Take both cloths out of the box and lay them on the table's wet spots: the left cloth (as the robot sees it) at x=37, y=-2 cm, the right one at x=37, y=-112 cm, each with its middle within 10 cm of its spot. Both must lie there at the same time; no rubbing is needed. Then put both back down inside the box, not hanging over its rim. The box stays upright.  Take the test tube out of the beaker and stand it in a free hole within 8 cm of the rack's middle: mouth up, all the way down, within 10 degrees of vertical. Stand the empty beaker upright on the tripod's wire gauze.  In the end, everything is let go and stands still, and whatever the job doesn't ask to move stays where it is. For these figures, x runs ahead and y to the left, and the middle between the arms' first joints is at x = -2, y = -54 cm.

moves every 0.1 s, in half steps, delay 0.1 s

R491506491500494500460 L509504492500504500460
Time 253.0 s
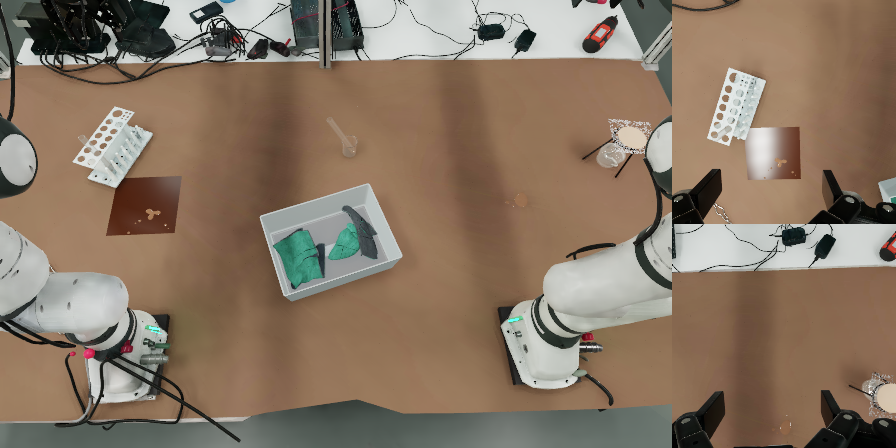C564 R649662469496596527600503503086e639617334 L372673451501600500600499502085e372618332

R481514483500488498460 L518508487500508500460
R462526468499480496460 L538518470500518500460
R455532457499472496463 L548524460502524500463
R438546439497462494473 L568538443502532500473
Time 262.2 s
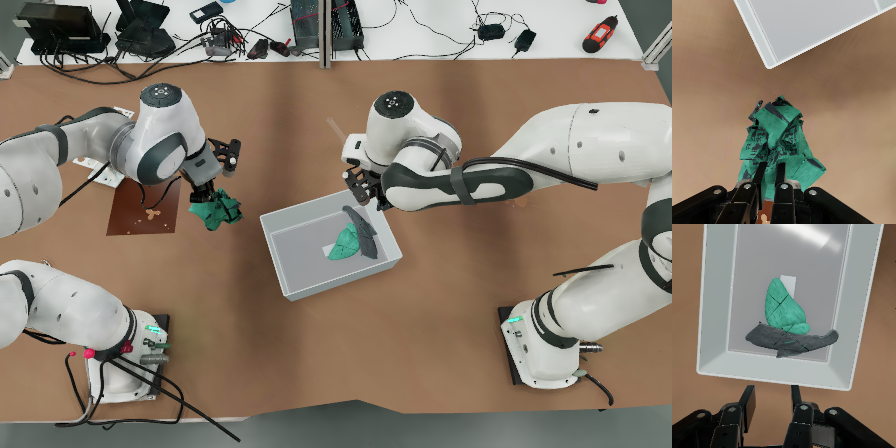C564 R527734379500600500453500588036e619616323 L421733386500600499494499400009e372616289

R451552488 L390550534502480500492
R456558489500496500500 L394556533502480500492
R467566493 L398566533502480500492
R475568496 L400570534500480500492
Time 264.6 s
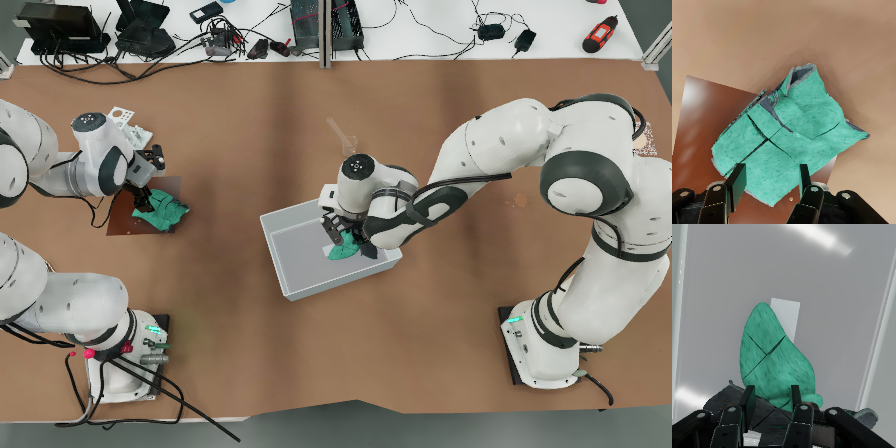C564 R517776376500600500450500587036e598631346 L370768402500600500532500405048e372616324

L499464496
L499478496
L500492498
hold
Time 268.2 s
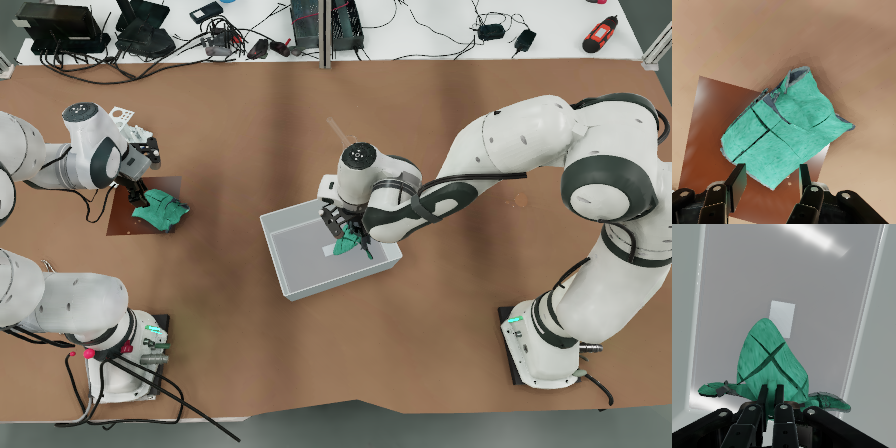C564 R516758377499600501450499587009e606625338 L370763401500600499532500405048e372614317

R506366499
R527374506
R549382512
R587418523498504500492
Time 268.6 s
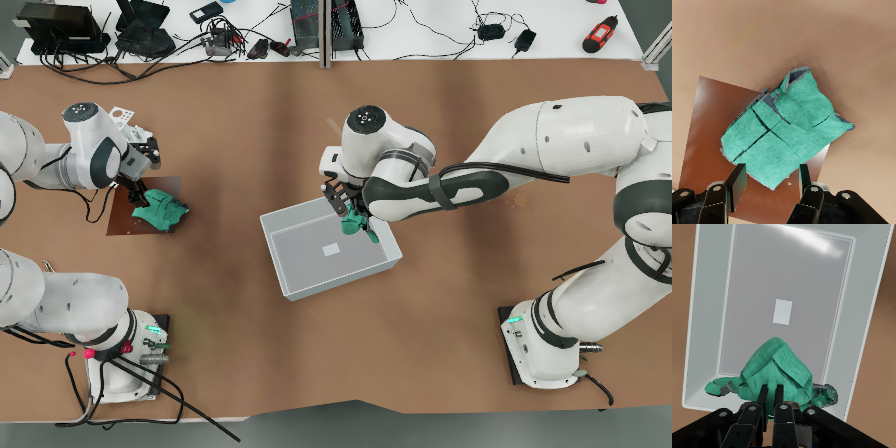C564 R521732379500600500451500587009e617618325 L370763401500600499532500405048e372614317

R610450527
R627490532500504500492
R623500533500504502492
R620508531500504502492
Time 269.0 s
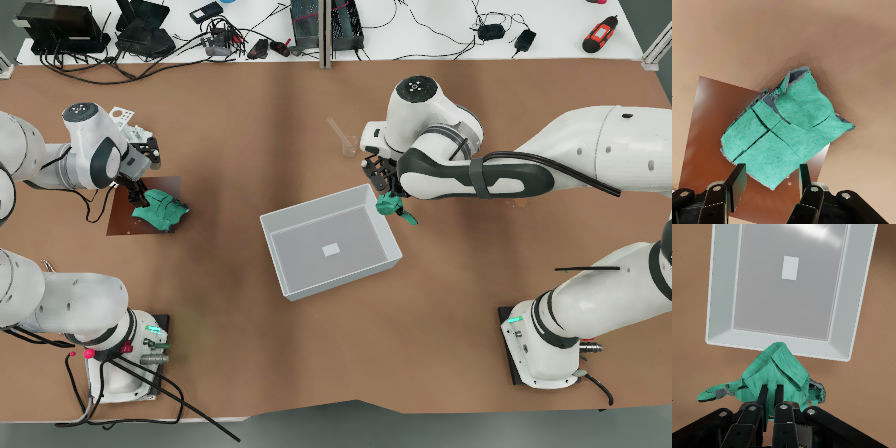C564 R546727385501600500454500589009e628614312 L370763401500600499532500405048e372614317

R623508533500504502492
R623506533500504502492
R620506531500504502492
R621512533500504502492
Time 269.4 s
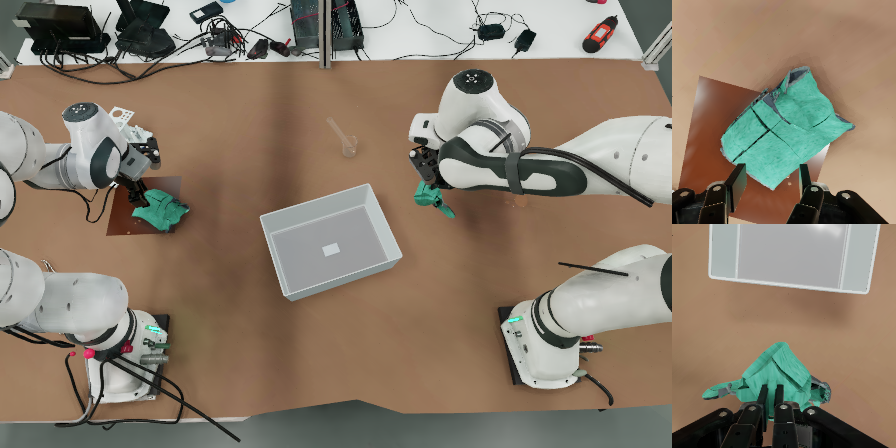C564 R572730393500600500458500591009e635614304 L370763401500600499532500405048e372614317

R621518535500504500492
R619528536
R617534536500504500492
R613544535
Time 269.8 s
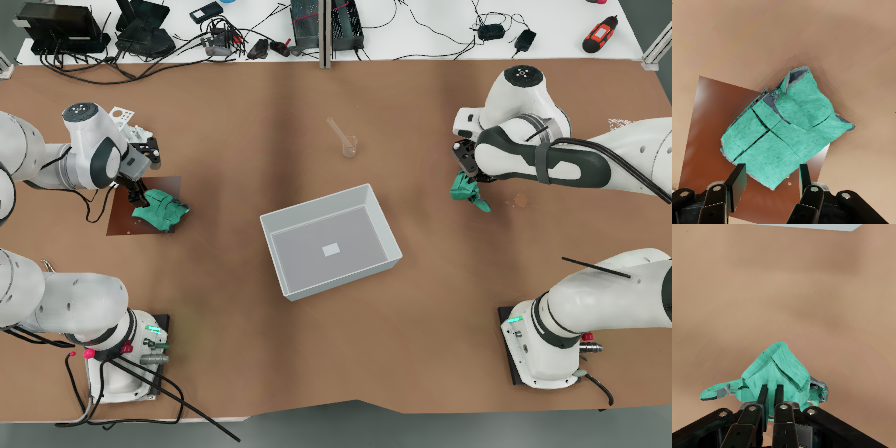C564 R598736400500600499461501592009e639614303 L370763401500600499532500405048e372614317

R611552535500504502492
R605562534500504502492
R605568534502504500492
R596576531502504500492
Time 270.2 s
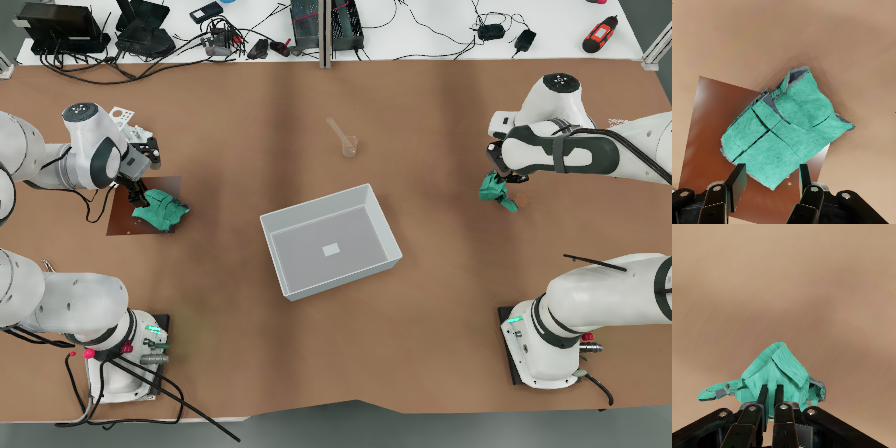C564 R621748406500600499464501593009e639614312 L370763401500600499532500405048e372614317

R594580531502504500492
R588578530500504500492
R582574531
R554560524500502500492
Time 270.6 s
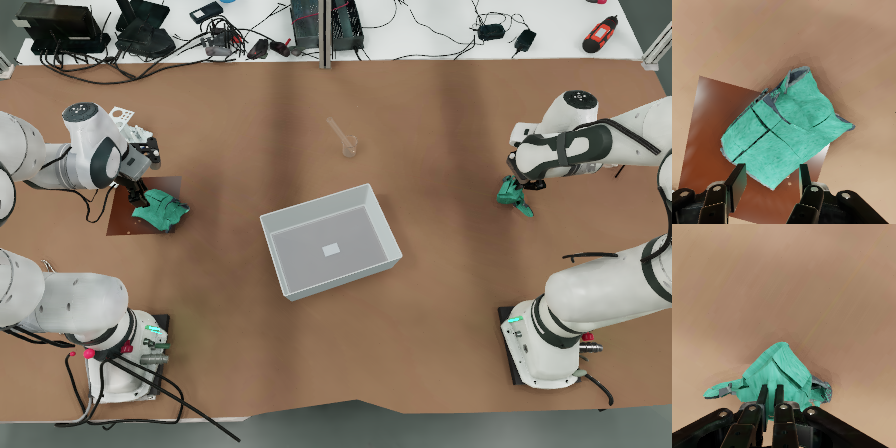C564 R640765411501600499467501594009e638615328 L370763401500600499532500405048e372614317

R535552517
R513542506
R506548501
R501546496
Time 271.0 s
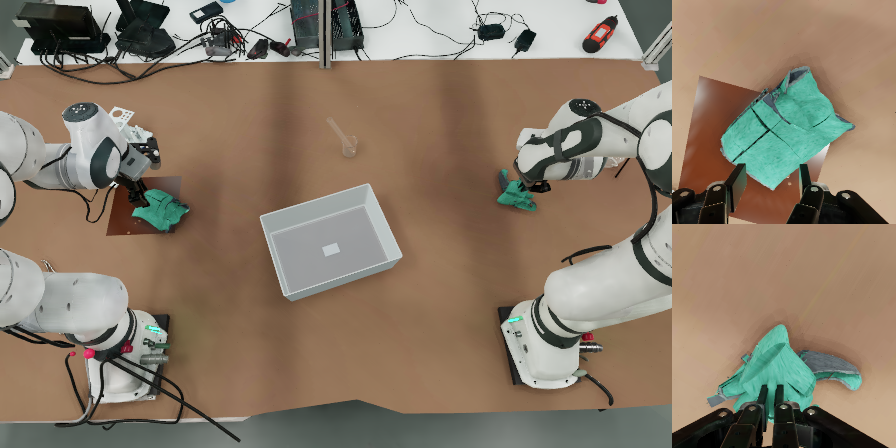C564 R645772415500600501468499595009e638618339 L370763401500600499532500405048e372614317

R496550488
R500500500500500500491
R500500500500500500491
R504478499
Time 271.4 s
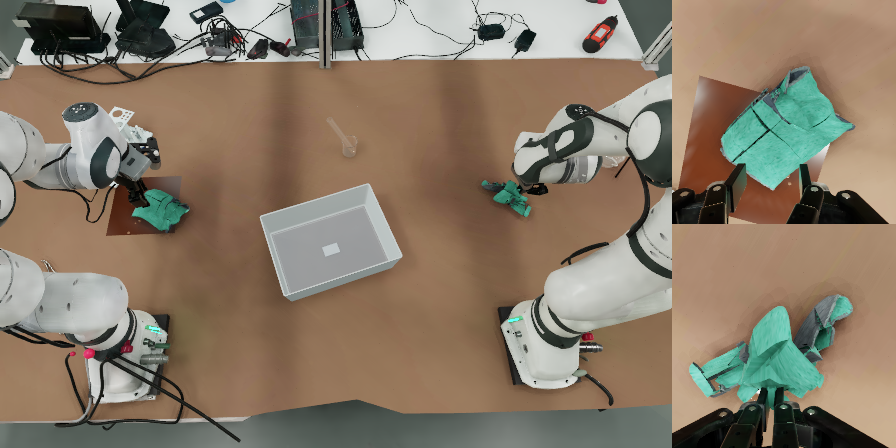C564 R646774416500600502468499595009e637620343 L370763401500600499532500405048e372614317

R501496496
R500496502e499498496
R498496502
R498496502
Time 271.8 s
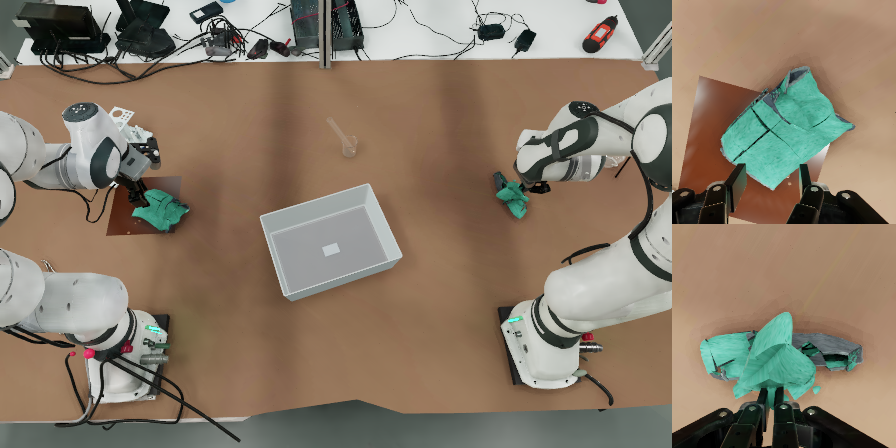C564 R646774415501600501468500595009e638619341 L370763401500600499532500405048e372614317

R498496502
R500496502
hold
hold
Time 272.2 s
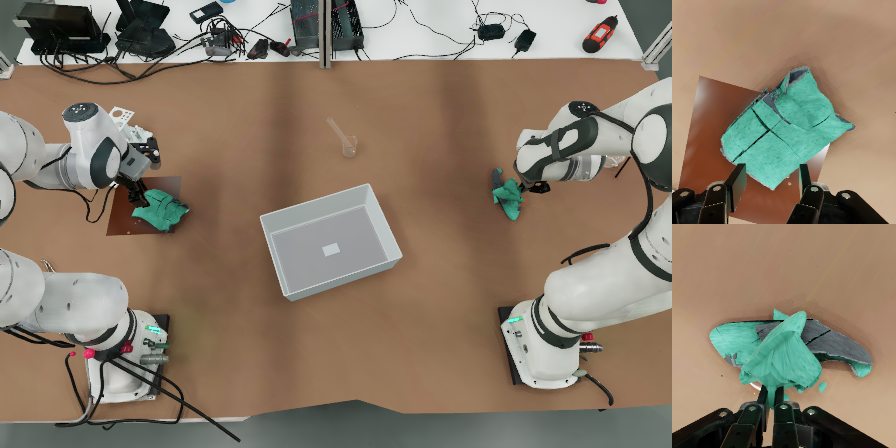C564 R646774415501600501468499595009e638619341 L370763401500600499532500405048e372614317

hold
hold
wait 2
R500500500500500500539
R500500500500500500539
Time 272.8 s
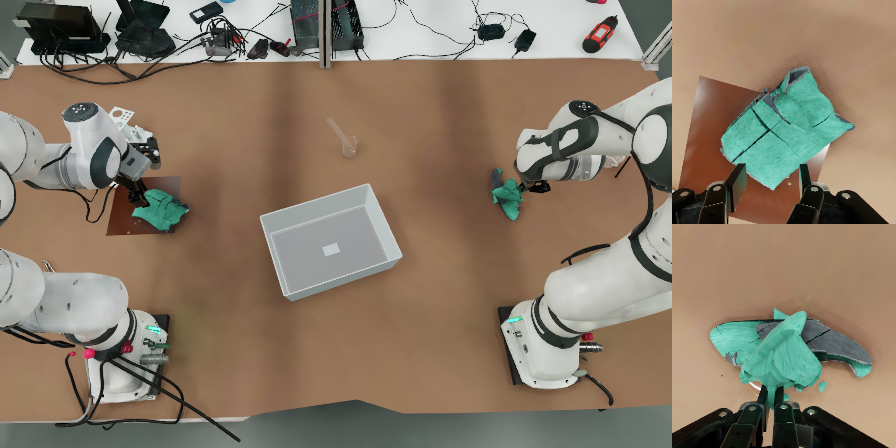C564 R646774415500600501468499595010e638619341 L370763401500600499532500405048e372614317

R500500500500500500537
R500500500500500500528
R500488500500500500518
R500476500500500500509
